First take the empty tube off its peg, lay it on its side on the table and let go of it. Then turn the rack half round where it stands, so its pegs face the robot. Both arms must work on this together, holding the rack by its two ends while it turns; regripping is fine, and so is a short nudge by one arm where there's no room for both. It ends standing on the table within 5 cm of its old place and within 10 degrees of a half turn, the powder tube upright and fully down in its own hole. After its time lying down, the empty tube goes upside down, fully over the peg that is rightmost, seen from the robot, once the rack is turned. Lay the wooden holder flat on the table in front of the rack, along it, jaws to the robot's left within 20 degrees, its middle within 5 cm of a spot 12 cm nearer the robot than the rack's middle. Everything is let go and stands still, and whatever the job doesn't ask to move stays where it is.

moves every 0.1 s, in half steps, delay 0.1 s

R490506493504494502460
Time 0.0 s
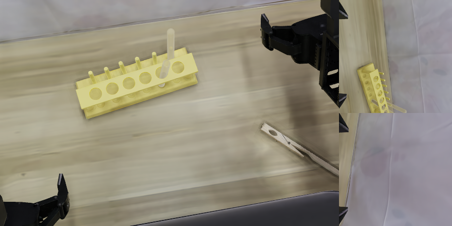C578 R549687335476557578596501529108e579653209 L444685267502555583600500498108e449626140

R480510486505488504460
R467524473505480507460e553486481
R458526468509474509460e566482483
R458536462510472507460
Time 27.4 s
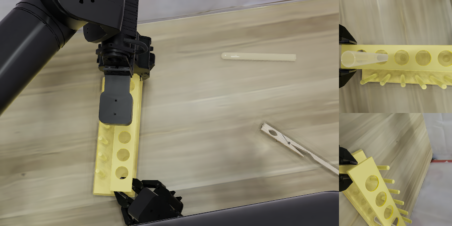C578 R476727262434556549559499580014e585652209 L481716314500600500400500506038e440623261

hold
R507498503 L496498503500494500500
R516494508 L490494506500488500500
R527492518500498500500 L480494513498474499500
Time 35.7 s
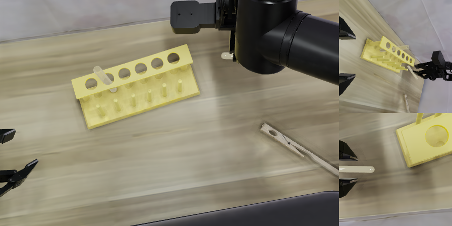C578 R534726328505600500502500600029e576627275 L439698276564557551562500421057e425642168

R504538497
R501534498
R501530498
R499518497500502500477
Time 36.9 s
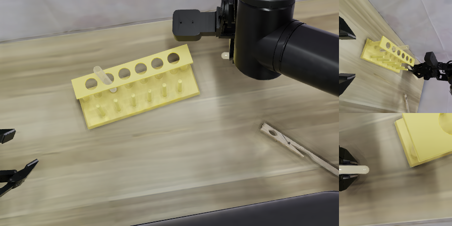C578 R534732327506600500503500600013e573629273 L439698276564557551562500421057e425642168

R498454504
R500472504
R500490504
hold
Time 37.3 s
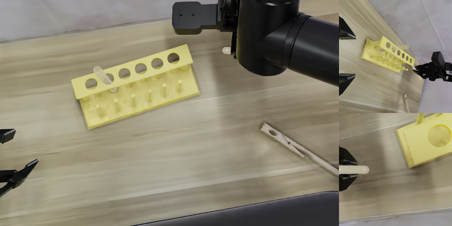C578 R534725327505600500503500600013e578627274 L439698276564557551562500421057e425642168

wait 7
R483490494503504508490
R466480488506506516490
R451468478509510527490
R444460473513512533490
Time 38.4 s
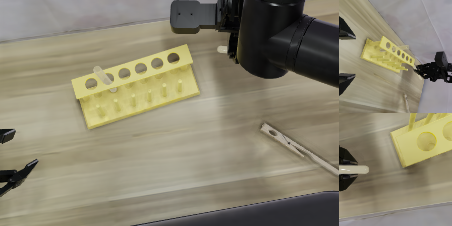C578 R530722326498600504506496600013e581628272 L439698276564557551562500421057e425642168

R448458470513512537490
R451458472513512537490
R463458475514514536490
R466456475513514537490
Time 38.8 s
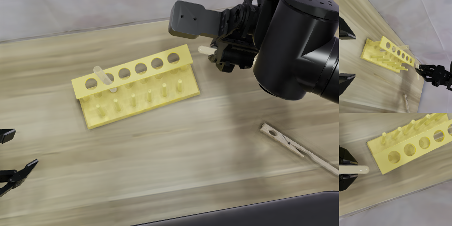C578 R519713322474595516516488598013e592633263 L439698276564557551562500421057e425642168

R477456478511514537490
R485458480512514535490
R492456485514514536490
R495458482511512537490
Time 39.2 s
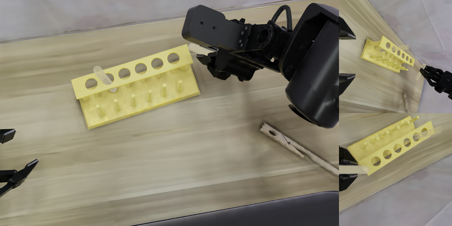C578 R514703319453583528528484595013e601637250 L439698276564557551562500421057e425642168

R501458485512514535490
R501460485512514535490
R499460484512514535490
R501460485512514535490
